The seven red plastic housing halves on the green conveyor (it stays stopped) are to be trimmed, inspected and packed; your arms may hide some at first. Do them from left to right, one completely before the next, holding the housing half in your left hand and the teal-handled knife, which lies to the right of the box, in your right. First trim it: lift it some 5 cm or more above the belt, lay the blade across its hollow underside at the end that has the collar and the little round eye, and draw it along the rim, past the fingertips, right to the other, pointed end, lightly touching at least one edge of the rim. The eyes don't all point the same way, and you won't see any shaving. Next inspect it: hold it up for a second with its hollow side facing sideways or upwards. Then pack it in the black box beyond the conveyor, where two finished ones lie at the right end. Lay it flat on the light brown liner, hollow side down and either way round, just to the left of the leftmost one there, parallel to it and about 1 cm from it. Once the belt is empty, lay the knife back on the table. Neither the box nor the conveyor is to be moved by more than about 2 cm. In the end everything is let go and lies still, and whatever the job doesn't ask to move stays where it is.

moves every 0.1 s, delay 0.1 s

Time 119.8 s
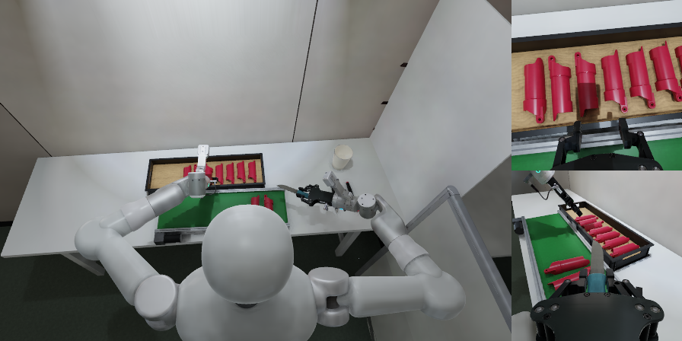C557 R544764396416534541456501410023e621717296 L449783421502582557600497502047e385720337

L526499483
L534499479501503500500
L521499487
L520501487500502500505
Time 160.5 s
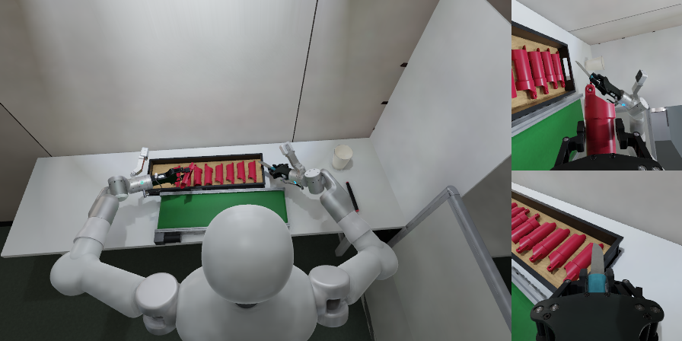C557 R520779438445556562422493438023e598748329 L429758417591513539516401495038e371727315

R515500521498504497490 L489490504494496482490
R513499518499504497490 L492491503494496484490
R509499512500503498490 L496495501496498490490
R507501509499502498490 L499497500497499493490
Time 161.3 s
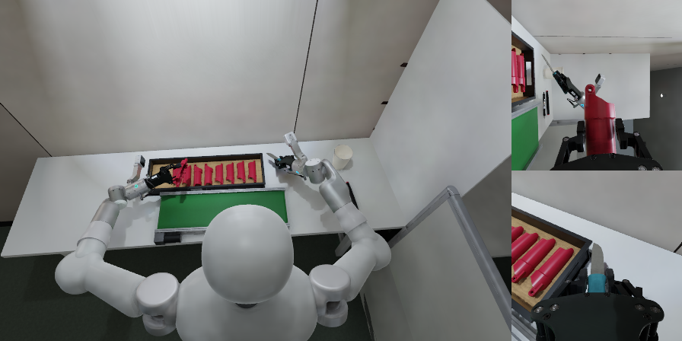C557 R527779448454561565417496445023e594747335 L425753418589489544485401505038e372730316

R505499506499503498490 L501498500
R504499506499502498490
R503498505500502498490
R504499504500503498490
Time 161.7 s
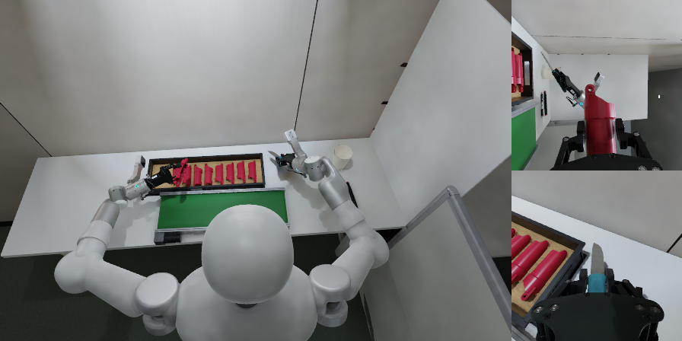C557 R529779450458562566415498448023e593746337 L425753418589489544485401505038e372729316

R502500502
R500499501499502499490
R501499500
R499498500
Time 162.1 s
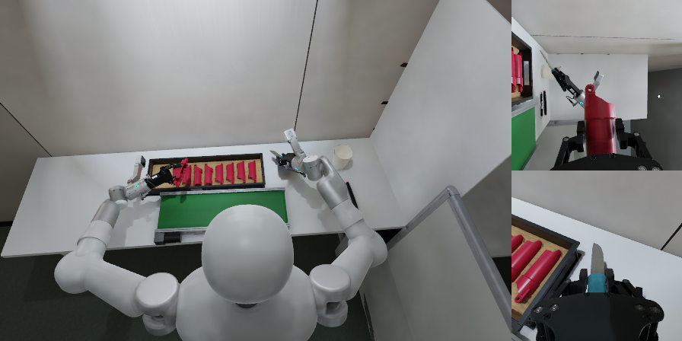C557 R529779451461564567413499450023e592747337 L426753418589489544485401505038e372729316

R501498500
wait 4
L493500505501499505490
L487501509501499510490
L480502514502498514490
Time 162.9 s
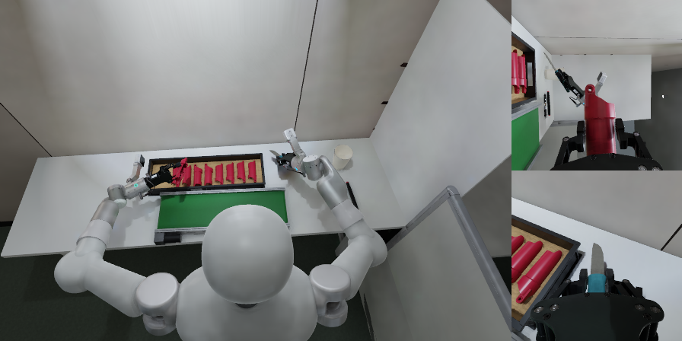C557 R529779451461564567413499450023e592747337 L423753420589495545492400504038e372728317

L476503517502497517490
L477504518502497519490
L478505517503497519490
L479507516503498519490
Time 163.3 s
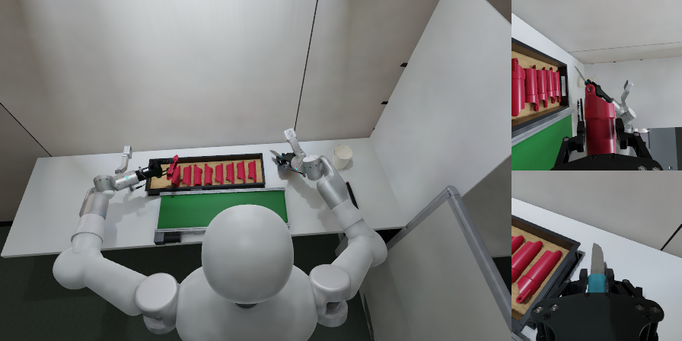C557 R529779451461564567413499450023e592747337 L413756426586518549519402502038e372724319

L480509516503498520490
L482509515502497519490
L483510514502497519490
L484512512503498519490
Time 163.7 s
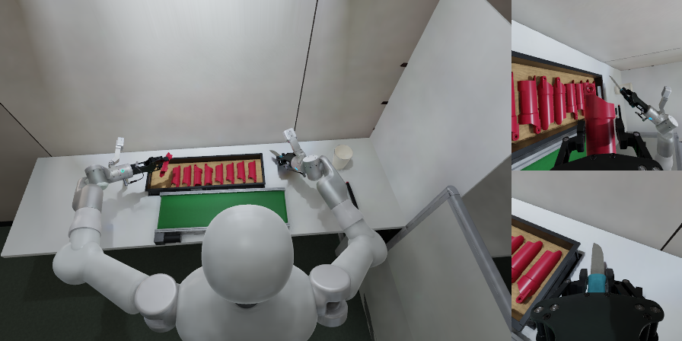C557 R529779451461564567413499450023e592747337 L404761431575541552547412502038e373720321

L487513512503498519490
L488515510502497519490e500488501
L489515509502498519490e499488500
L488516507502498520490
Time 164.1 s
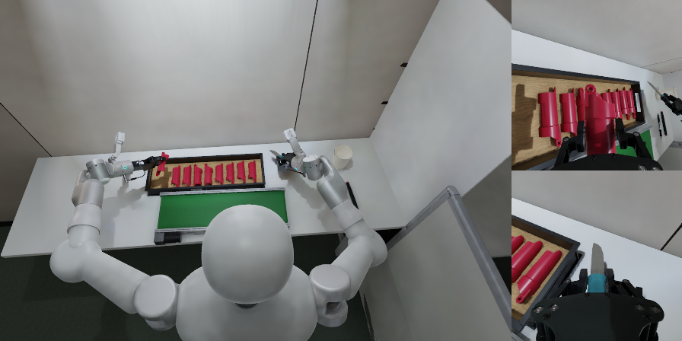C557 R529779451461564567413499450023e592747337 L397767436558559556570428502038e373717321

L490516507502498519490
L491517505502498519490
L492518505502497519490
L494518504502497519490
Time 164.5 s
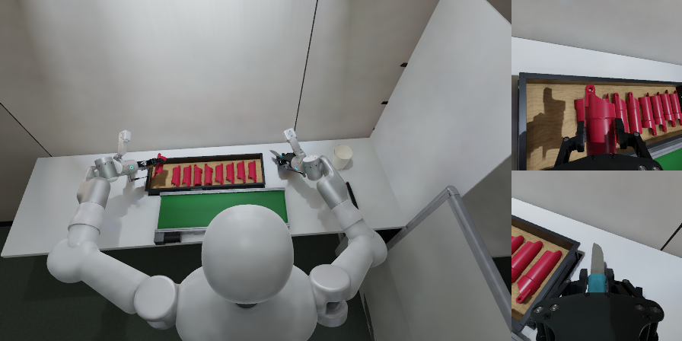C557 R529779451461564567413499450023e592747337 L393775439537571560587451505038e372715321

L495518503502498519490
L497518501502498519490
L498519501502498519490
L501527500501499514490
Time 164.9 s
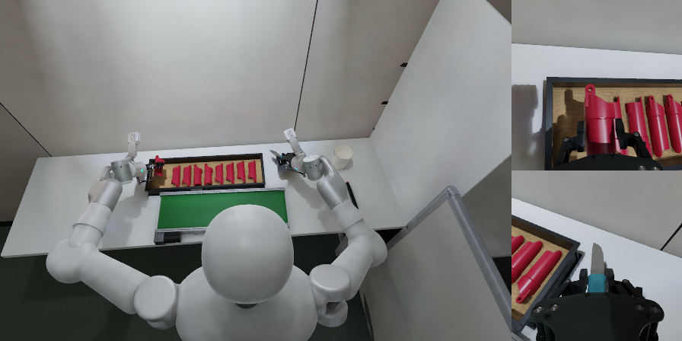C557 R529779451461564567413499450023e592747337 L389782440512577563597478508038e372716321

L504534499500500508490
L502530497499500505490
L502525498
L503521499
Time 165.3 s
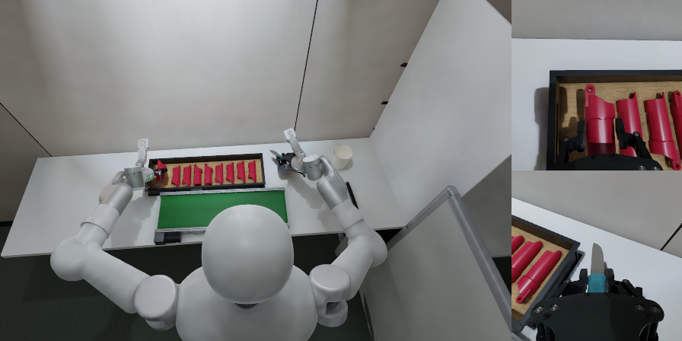C557 R529779451461564567413499450023e592747337 L390792440506578563599486509038e373718322

L502520499
L501516499
L501513499
L501510500
